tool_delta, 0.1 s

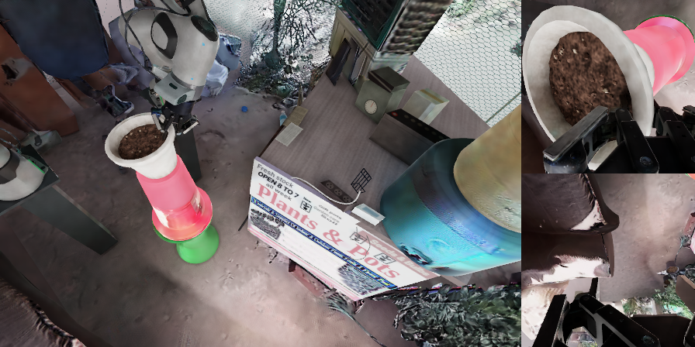R -551 410 163, 34 88 -32, 68 1 74, 88. L -231 592 522, -39 91 -17, 87 42 27, 26. Camera 1540, 8 83 55, 100 -10 0

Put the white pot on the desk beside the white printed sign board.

L504480496484500499474
